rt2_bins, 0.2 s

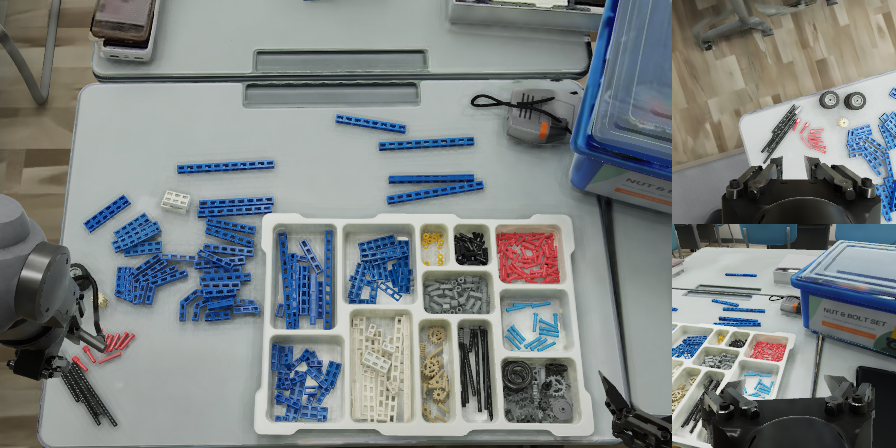R 302 -317 138, 79 22 -56, 26 -97 -2, 88. L 318 280 133, 2 7 -100, 97 -26 0, 23. Camera 111 2 997, 38 0 -93, 0 -100 0

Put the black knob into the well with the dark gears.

1 128 128 128 128 128 128 0 128 128 128 128 128 128 189
